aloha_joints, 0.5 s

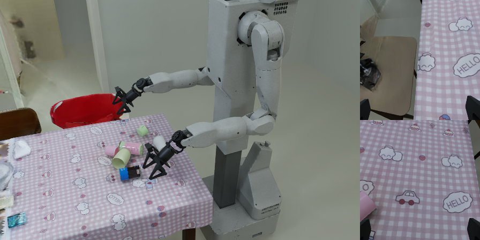R joints 5 -8 0 98 1 -40 0, 607 -288 235, 81 -9 -58, 0 -99 15, 89. L joints -5 9 1 -98 0 41 1, 606 295 234, 80 8 -60, -1 -99 -14, 89. Torso joints -95. Base. Head 0 42. Camera 923 1432 1320, -32 -76 -56, -92 38 0
[-0.086, 0.150, 0.017, -1.716, 0.001, 0.707, 0.015, 0.99, 0.088, -0.139, -0.008, 1.717, 0.009, -0.692, -0.005, 0.99, -0.095, 0.000, 0.000, 0.000, 0.000, 0.735]

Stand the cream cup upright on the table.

[-0.086, 0.150, 0.017, -1.716, 0.001, 0.707, 0.015, 0.99, 0.088, -0.139, -0.008, 1.717, 0.009, -0.692, -0.005, 0.99, -0.095, 0.025, -0.001, 0.000, 0.000, 0.735]
